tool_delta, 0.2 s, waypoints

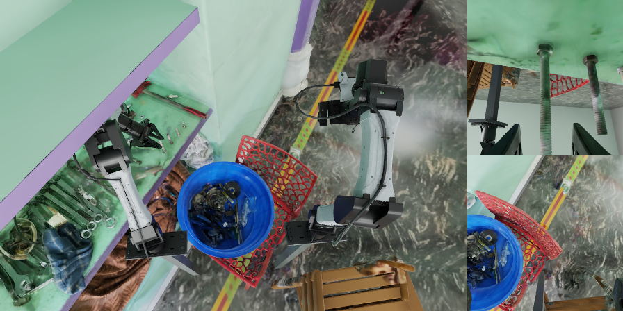R 302 641 489, -4 88 48, 100 2 6, 98. L -303 869 545, 66 75 -7, 10 0 100, 37. Camera 946, -1 87 49, 100 1 0

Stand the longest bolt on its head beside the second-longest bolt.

R500500500500500500500 L500500500500500499501
